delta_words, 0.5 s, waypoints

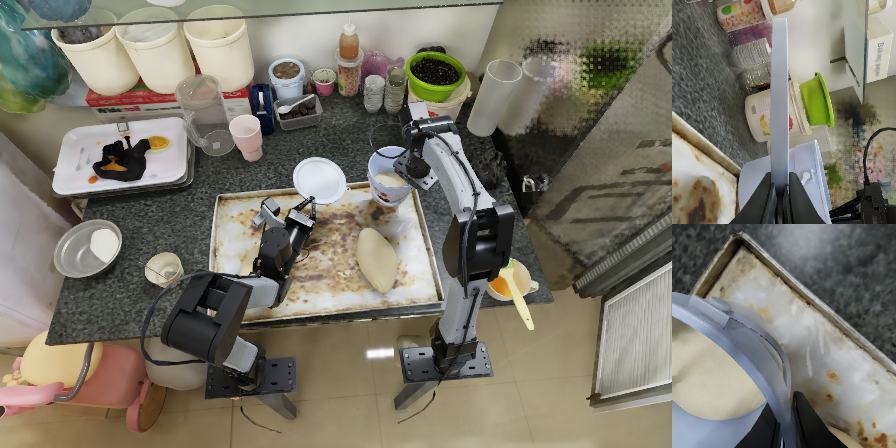R 188 794 598, 7 97 24, 72 12 -68, 7. L -73 789 535, 34 2 94, 27 -96 -8, 7. Camera 964, -1 86 51, 100 1 0

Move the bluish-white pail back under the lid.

R right 157 down 8 near 9 tipnear 2 cw 17 close 7 L right 0 close 7
